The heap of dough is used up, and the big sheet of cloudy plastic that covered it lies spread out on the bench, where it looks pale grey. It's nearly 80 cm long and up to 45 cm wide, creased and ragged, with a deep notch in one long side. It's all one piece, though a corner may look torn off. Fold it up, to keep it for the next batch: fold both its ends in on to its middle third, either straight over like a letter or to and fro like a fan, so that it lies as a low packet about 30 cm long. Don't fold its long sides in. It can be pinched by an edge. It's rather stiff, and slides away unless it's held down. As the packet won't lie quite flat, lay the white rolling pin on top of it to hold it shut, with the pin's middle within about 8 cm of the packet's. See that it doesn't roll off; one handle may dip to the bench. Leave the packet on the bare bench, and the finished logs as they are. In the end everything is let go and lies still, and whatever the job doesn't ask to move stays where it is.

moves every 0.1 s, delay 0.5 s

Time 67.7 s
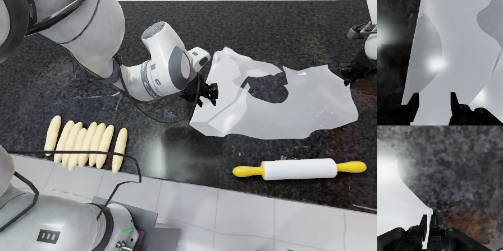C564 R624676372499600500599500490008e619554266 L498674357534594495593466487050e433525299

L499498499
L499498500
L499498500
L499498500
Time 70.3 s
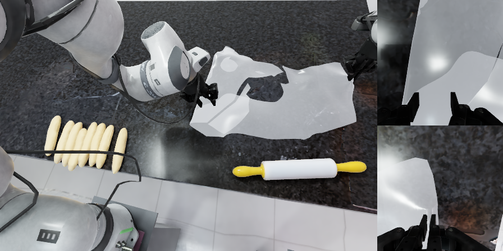C564 R623668372497600495599502489008e618552266 L497673356534594495593466487050e433524299

R475457507495505506492
R476461508496505506492
R472461510495506506492
R469461511495507506492
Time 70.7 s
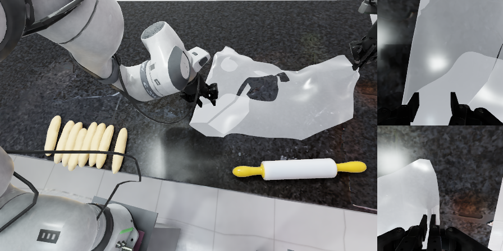C564 R620655373492599490599506487008e616549266 L497673356534594495593466487050e433524299

R470465511495507506492
R466466514496509507492
R463468515497510508492
R465473515498510508492
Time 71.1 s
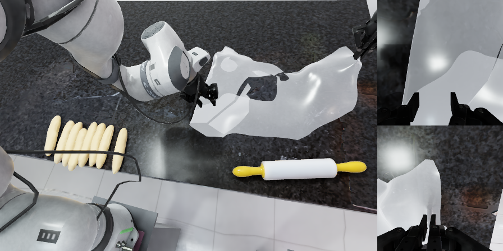C564 R615643374486598486598511484008e614549268 L497674356534594495593466487050e433524299

R462475516498511509492e497512511
R458476517498512511492e498514511
R460479516498511510492
R457482517499511511492
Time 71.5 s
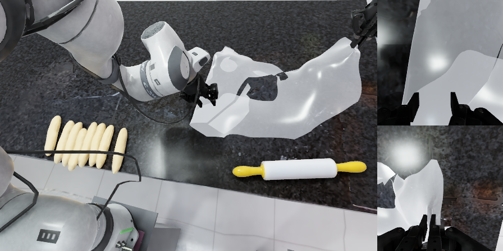C564 R608633377480597483597516480008e610549270 L497674356534594495593466487050e433524299

R454484518499512511492
R456486517499511510492
R454489520500511509492
R451491523501511508492
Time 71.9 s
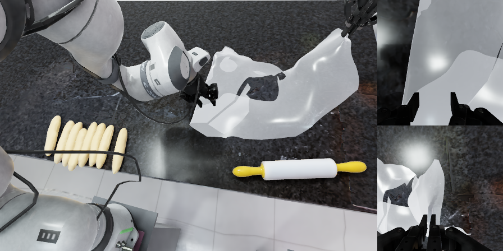C564 R599626380471594484593524472008e609550272 L497674356534594495593466487050e433524299

R454493522502510507492
R451497522502510507492e501508504
R449500521502511508492e503508502
R453503518502510507492
